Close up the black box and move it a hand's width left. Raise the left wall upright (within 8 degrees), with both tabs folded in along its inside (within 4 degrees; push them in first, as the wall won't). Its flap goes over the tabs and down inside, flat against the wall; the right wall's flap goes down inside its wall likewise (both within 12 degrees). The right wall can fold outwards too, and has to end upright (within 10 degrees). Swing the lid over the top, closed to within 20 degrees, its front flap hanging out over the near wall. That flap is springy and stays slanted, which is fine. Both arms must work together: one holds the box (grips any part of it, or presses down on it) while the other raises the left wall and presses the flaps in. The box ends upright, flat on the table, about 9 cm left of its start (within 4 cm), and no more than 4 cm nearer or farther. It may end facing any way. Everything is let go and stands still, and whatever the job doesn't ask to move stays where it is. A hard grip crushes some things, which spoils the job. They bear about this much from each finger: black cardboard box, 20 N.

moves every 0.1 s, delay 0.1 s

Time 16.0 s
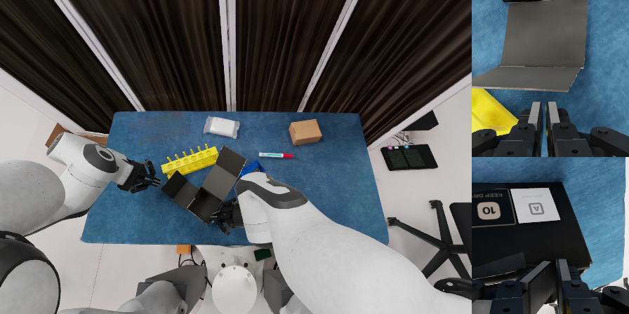C567 R480695277425566505472474408006e546554220 L425697307548588498456522413004e430556234

R500503498 L504540501507497500496
R500503498 L509539496505499503514
R500503498 L510536496504499505500
R500503498 L510531497504499505500
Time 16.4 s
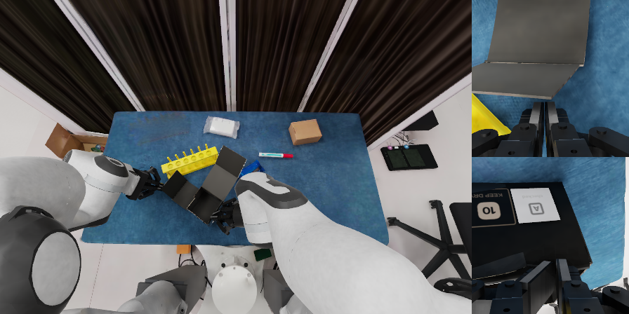C567 R480695277425566505472474408006e546554220 L429707305548588504457527414012e432558240

R500503498 L511526495504500509492
R500503498 L510522495504500512486
R500503498 L508516496503500511489
R500503498 L509513496502501515500
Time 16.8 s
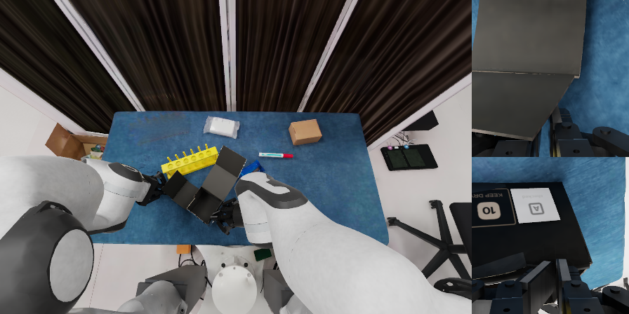C567 R480695277425566505472474408006e546554220 L432713303541591507455527415004e435559243

R500503498 L507510496501502519500
R500503498 L506508498501501518500
R500503498 L508505497500500519500
R500503498 L507504497499499521496
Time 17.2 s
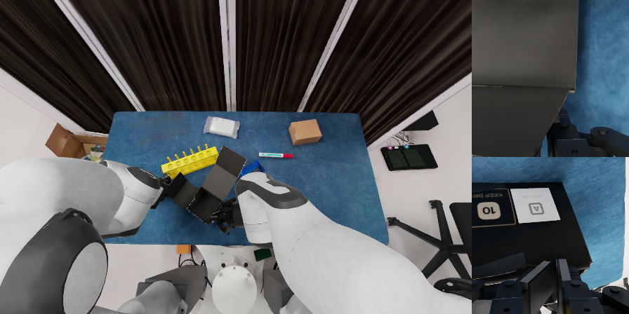C567 R480695277425566505472474408006e546554220 L434715302526596506448520417004e439559242

R500503498 L504502497499499519514
R500503498 L506502497495499516500
R500503498 L505501497492498513500
R500503498 L503501497492497509492
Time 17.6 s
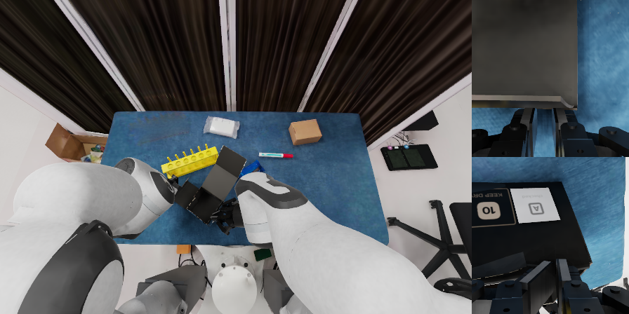C567 R480695276425565505472474408006e546554220 L436715301509600502443507418018e443559242

R501503498 L503502498495497506486
R501503498 L503503498496497503489
R501503498 L502504497497497501500
R501503498 L502504497497498501500
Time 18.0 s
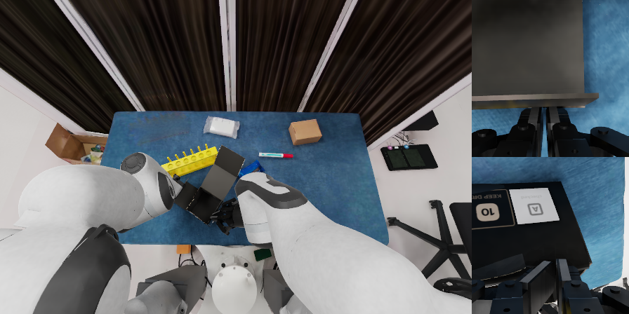C567 R480695276425565505472474408006e546554220 L436715301505600499444502417004e445559241

R501503498 L502504497497498501500
R501503499 L503504498
R501503499 L503504498
R501503499 L503504498
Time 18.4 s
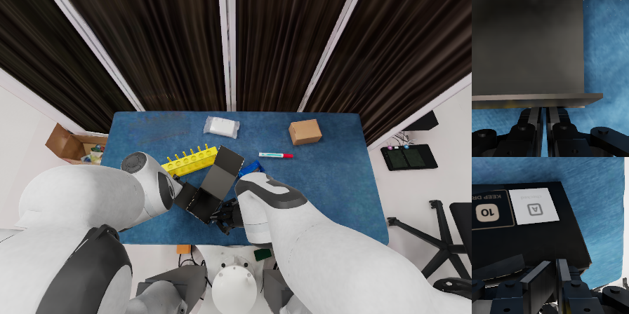C567 R480695276425565505472474408006e546554220 L436715301504600498446501416004e446559241

R501503499 L503503498
R501503499 L503502499
R501503499 L503502499
R501503499 L503501499
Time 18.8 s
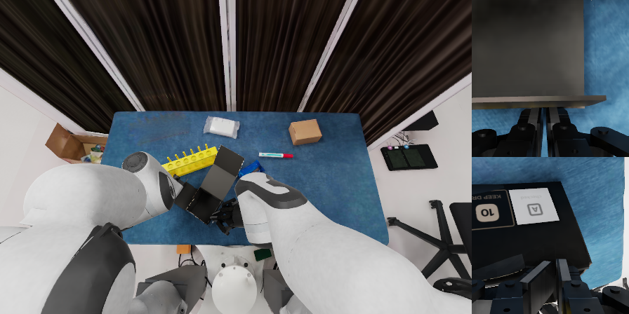C567 R480695276425565505472474408006e546554220 L436715301504600498446500416004e446559241

R501503499 L502500498499500499496
R501503499 L501499497499499498514
R501503499 L502495496
R501503499 L502490496498499497500
R501503499 L505485498498500496492
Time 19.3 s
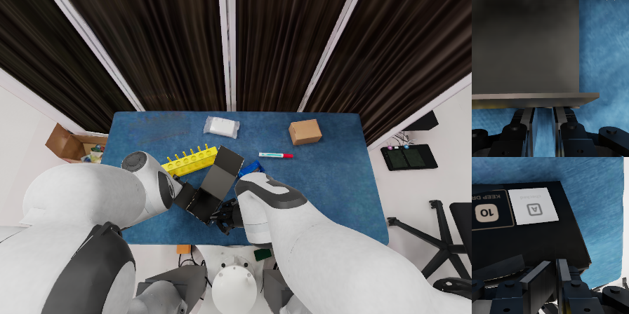C567 R480695276424565504472474408006e546554220 L435716300504600496447499415018e446559241

R502503499 L507479498499500495486
R502503499 L509476497499500493489
R502503499 L510475495498500493500
R502503499 L511476494498500492500
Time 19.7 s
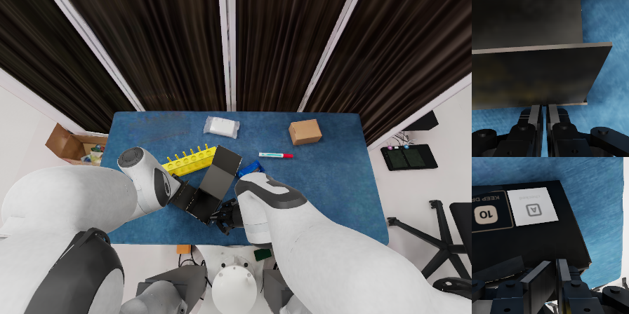C567 R480695276424565504472474408006e546554220 L436711300508599493447498415004e443557238

R502503500 L512477493498500492500
R502503500 L511483494498500493500
R502502500 L509488494499500495496
R502502500 L507493495500500497514
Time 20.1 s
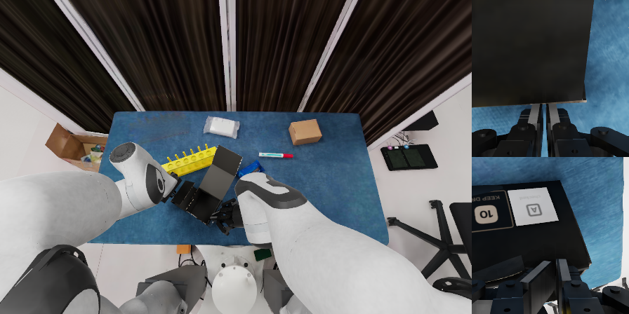C567 R480695276424565504472474408006e546554220 L438707299513599491447499415004e440555234

R502502500 L505496496
R502502500 L503496498
R502502500 L502496501502500499492
R501502500 L501495503502500499486
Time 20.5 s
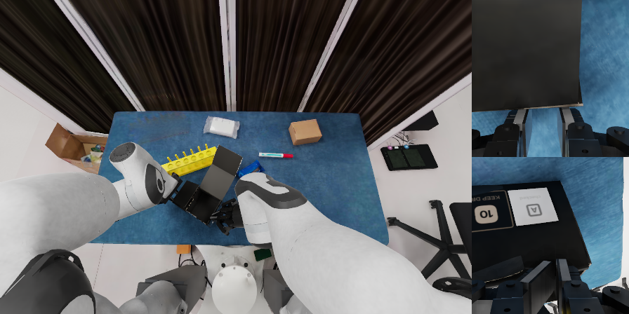C567 R480695276424565504472474408006e546554220 L439707297514598489446498416016e439555233

R501502500 L499495503502499499489
R501502500 L498497502
R501502500 L497498501
R501502500 L497500501
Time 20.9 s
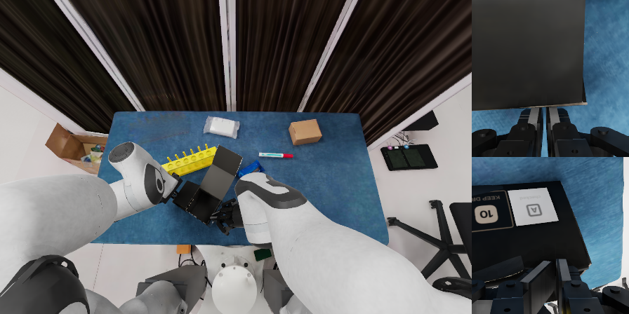C567 R480695276424565504472474408006e546554220 L440706298515598490447500415004e438554231

R501502500 L498501501
R501502500 L499501501
R501502500 L499501501
R501502500 L499501502
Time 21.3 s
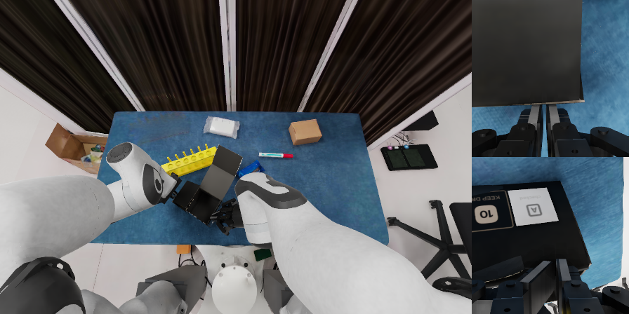C567 R480695276424565504472474408006e546554220 L439705298516598490447500415004e438554231

R501502500 L499501502
R501502500 L499501501
R501502500 L499502501
R501502500
R501502500
R501502500
R501502500
R501502500
R501502500
R501502500
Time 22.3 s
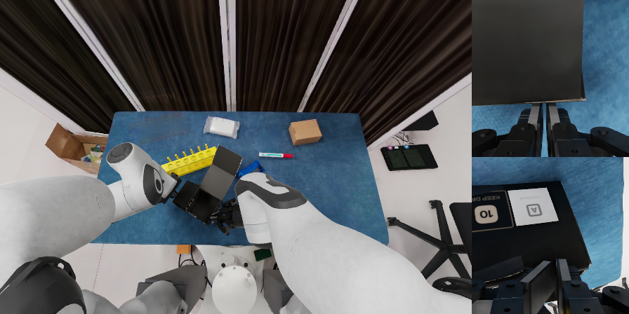C567 R480695276424565504472474408006e546554220 L439706298515598491447500415004e438554231

R501502500
R501502500
R501502500
R501502500
R501502500 L502495496499497497496
R501502500 L503491491497494495514
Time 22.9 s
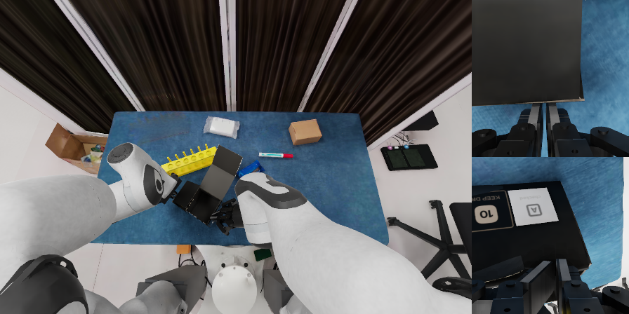C567 R480695276424565504472474408006e546554220 L439706298515598491447500415004e438554231

R501502500 L509487490496494492500
R501502500 L516484490494495490500
R501502500 L524481491495496489492
R501502500 L530480493495497490486
